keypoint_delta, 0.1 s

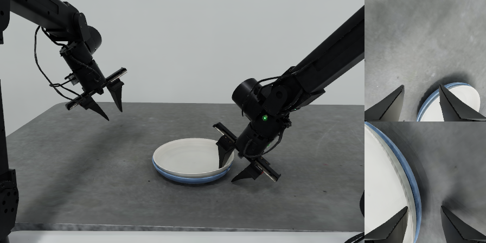R 104 343 581, -37 87 32, 68 49 -54, 35. L -178 244 713, 36 90 23, 74 -43 52, 37. Camera 366, 0 35 94, 100 0 0

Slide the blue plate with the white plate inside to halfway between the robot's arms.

R500495501488492500493499497 L500500500503498502497502498
